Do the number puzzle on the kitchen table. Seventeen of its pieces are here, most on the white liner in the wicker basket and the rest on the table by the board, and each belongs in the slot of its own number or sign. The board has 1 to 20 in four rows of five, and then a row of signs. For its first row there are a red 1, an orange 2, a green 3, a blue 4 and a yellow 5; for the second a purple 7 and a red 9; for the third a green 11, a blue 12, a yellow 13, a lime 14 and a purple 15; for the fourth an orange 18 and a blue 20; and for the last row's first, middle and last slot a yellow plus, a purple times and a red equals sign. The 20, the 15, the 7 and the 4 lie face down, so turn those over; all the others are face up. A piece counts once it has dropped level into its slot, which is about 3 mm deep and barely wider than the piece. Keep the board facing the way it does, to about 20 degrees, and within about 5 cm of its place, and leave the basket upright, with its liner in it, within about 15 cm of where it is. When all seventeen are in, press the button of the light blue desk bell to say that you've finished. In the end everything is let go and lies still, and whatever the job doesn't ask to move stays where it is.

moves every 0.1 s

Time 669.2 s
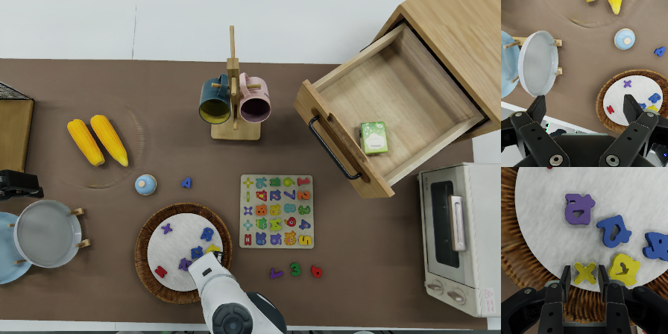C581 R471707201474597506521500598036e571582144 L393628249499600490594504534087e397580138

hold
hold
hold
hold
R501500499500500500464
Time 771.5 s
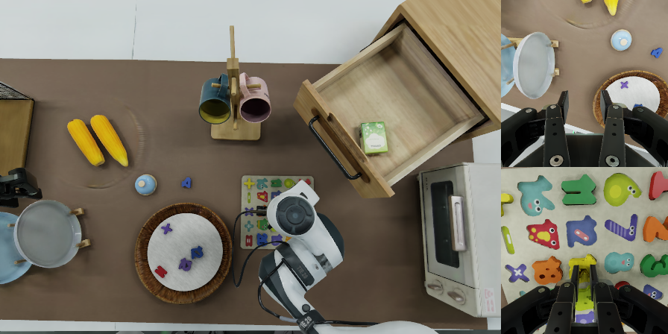C581 R522710241500600500600500494022e579584155 L396628251499599490594504534039e397580140

R478454490499492499515
R452450481498485499500
R431451474498479499500
R416462469496473499500
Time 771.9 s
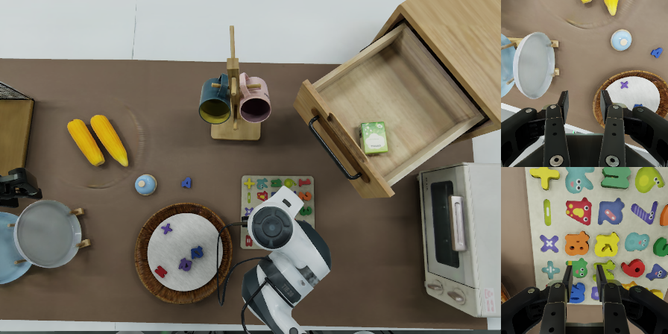C581 R510700234503600499600497508031e577583152 L396628251499599490594504534039e397580140

R411471468495469498500
R410482471494466498500
R408490475492465498500
R410497478491466498500
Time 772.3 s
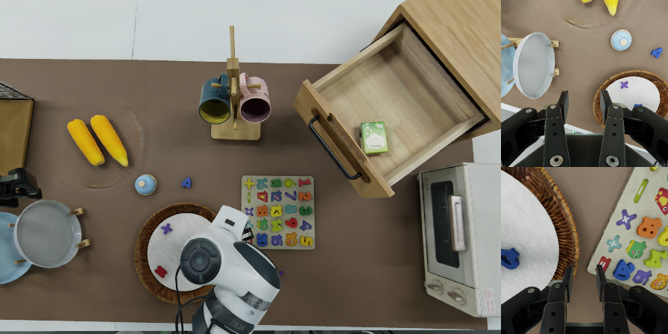C581 R486696221508600497592494540031e569587155 L396628251499599490594504534039e397580140

R411501480491467498500
R416504483491471499500
R420505485491474500500
R427504488492479501500
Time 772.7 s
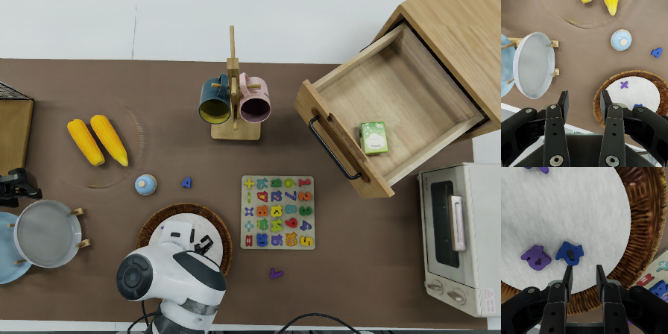C581 R464699212513599494576494565031e557597162 L396628251499599490594504534039e397580140

R433503490492482501500
R442501492493486501500
R447499493494488501500
R455498496495491502500
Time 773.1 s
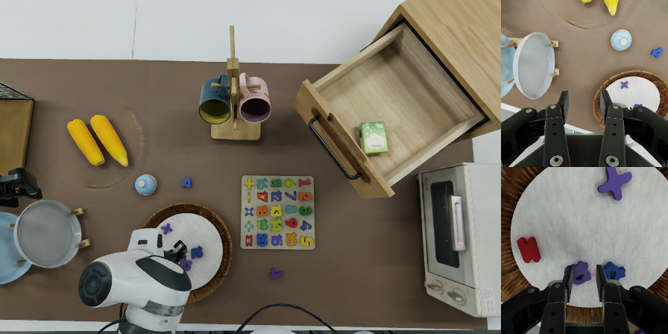C581 R449702207515599492566496575031e546607166 L396628251499599490594504534039e397580140

R461496498496493502500
R470495501496495502500
R477493503496496502500
R483492505497497502500
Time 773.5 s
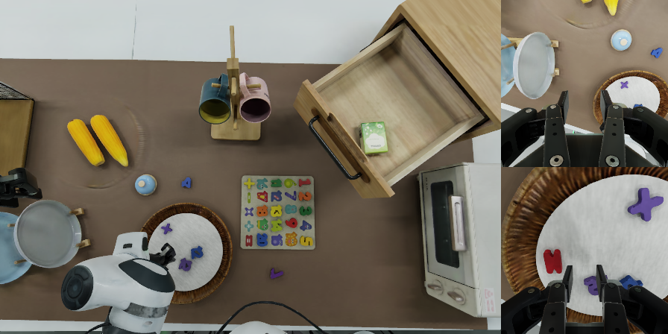C581 R442703205515599491563497578031e541613166 L396628251499599490594504534039e397580140

R488492506497498502500
R491491506497498501500
R493491506497499501500
R493491505498499501500
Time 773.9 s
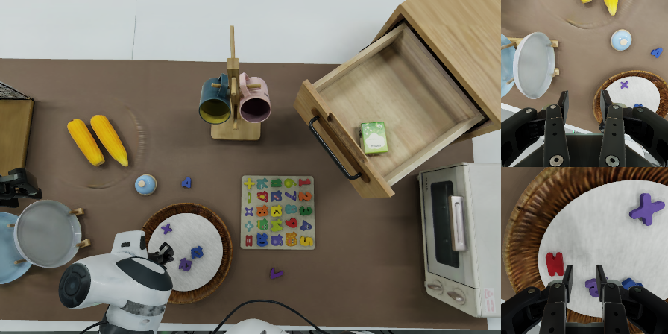C581 R441703206515598491563498578031e540615167 L396628251499599490594504534039e397580140

R493491505498498502500
R493492505
R494492504
R495494503
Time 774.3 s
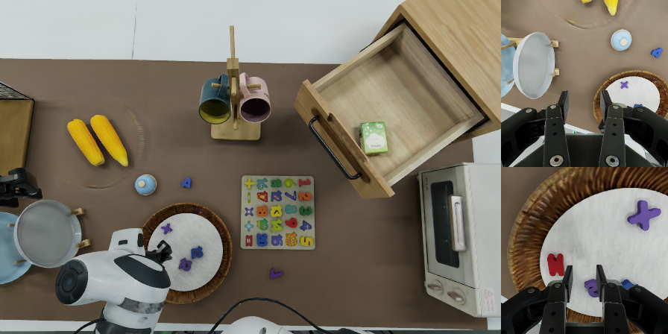C581 R440702207514598490561499579031e539616167 L396628251499599490594504534039e397580140

R497496501
R499498500
hold
hold
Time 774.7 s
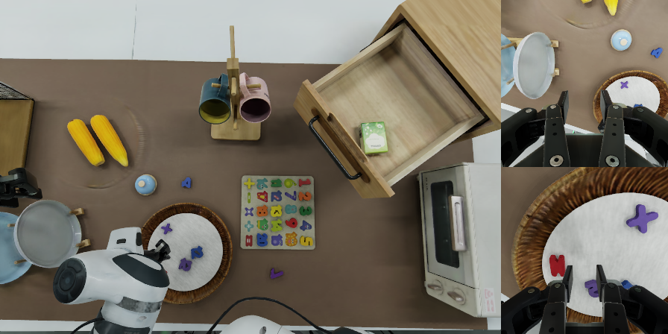C581 R439701207513599490561500579031e539617167 L396628251499599490594504534039e397580140

hold
R497500492
R493500486
R489501480
R487503477
R488505480
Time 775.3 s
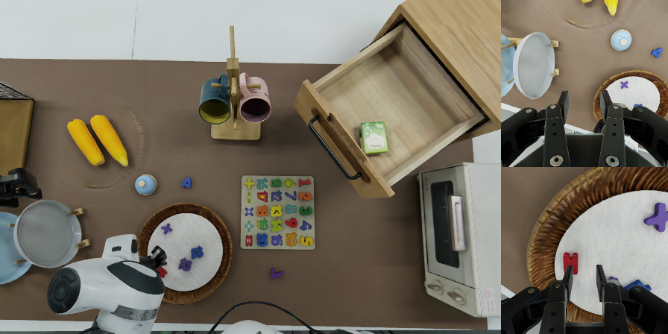C581 R436701202513599489560501580031e538617166 L396628251499599490594504534039e397580140

R490507485
R493507492500503500500
R495507497501503500500
R496507500501503500500
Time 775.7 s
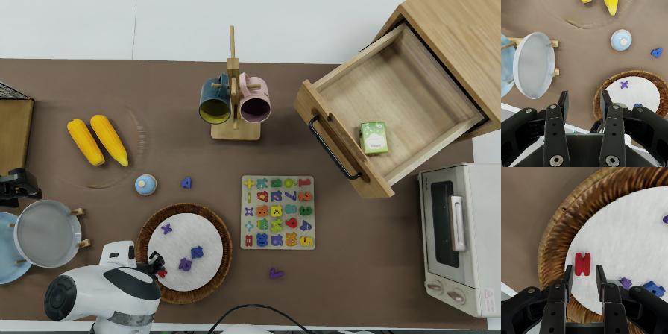C581 R435703199514598489560501580031e537618165 L396628251499599490594504534039e397580140

R496507500501503500500
R496507500501503500500
R495507500501503501500
R495507500502503501500
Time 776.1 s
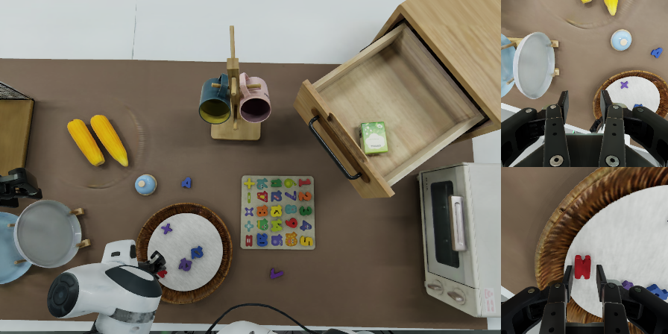C581 R435705199515598488560501580031e536619166 L396628251499599490594504534039e397580140

R495507501502503501500
R495507501502503501500
R494507501502502501500
R494505501502502502500
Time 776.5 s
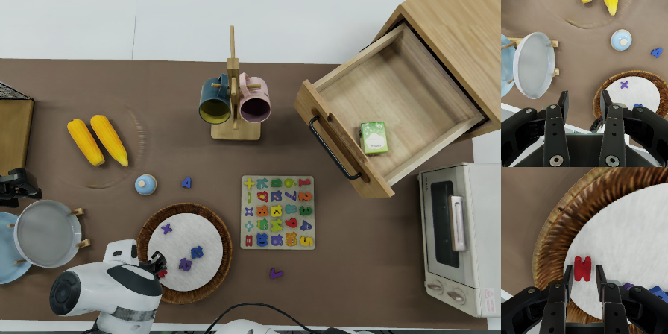C581 R435707198515598487560501580031e536619166 L396628251499599490594504534039e397580140

R494504502502502502500
R494503502503502502500
R495502502503502501500
R495502502503502501500
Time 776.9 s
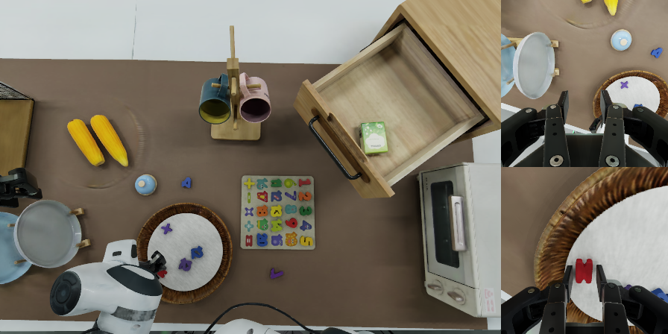C581 R435707198514598488561501580031e536620166 L396628251499599490594504534039e397580140

R496502502502502501500
R498502502
hold
hold
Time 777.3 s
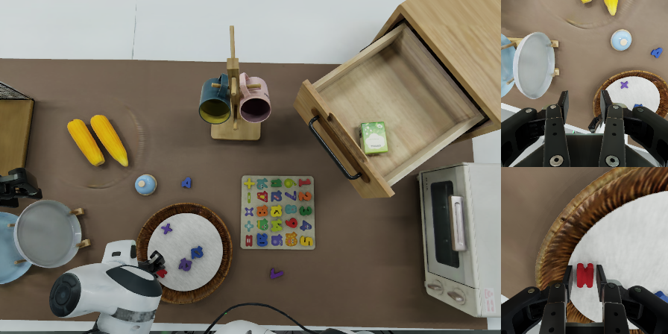C581 R434707199513598489562500579031e535620165 L396628251499599490594504534039e397580140

hold
hold
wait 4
R501500499500500500470
R501499499500500500470
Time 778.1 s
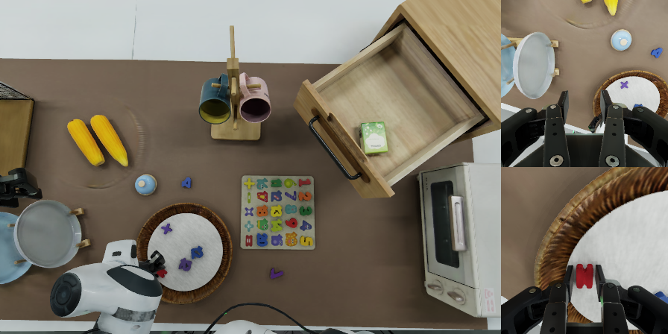C581 R434708199513598489562500579024e535620165 L396628251499599490594504534039e397580140

R501499499500500500471
R501499500500500500481
R501498500500500500481
R501498500500500500481
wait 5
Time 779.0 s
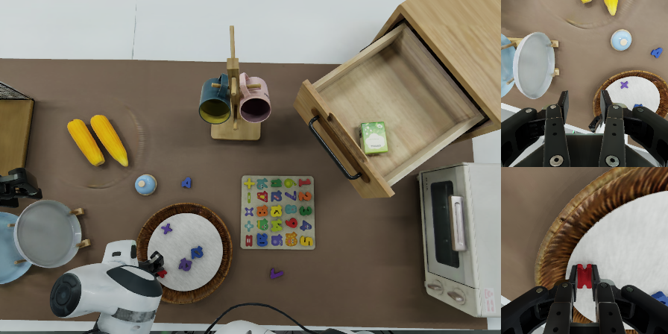C581 R434707199513599489562500579019e536620165 L396628251499599490594504534039e397580140

hold
R501492500
R501485500
R509470502500504500490
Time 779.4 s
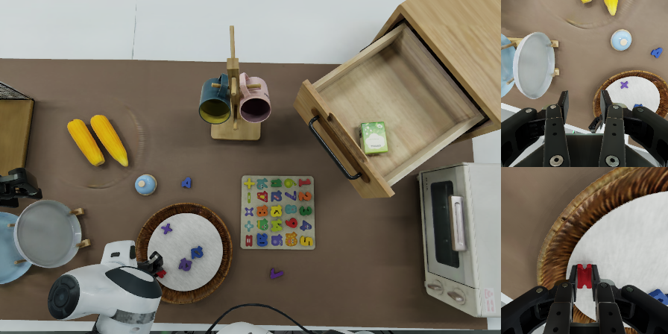C581 R433705199513599490562500578019e537618165 L396628251499599490594504534039e397580140

R518458504500508500490
R543462511499516499490
R566471516499522499490
R584487520499528499490
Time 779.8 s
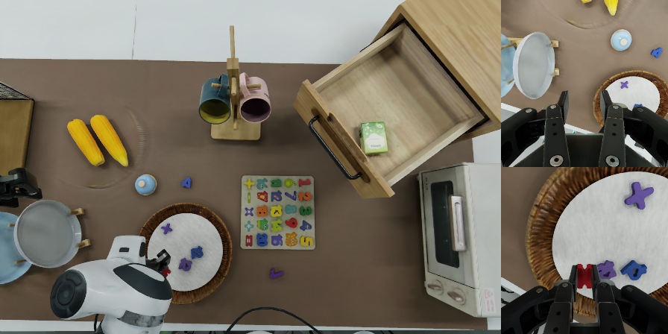C581 R443695204510599488574500567019e545608165 L396628251499599490594504534039e397580140

R591499522500533500490
R593505519500535499490
R591507516500535499490
R582505512500532500490
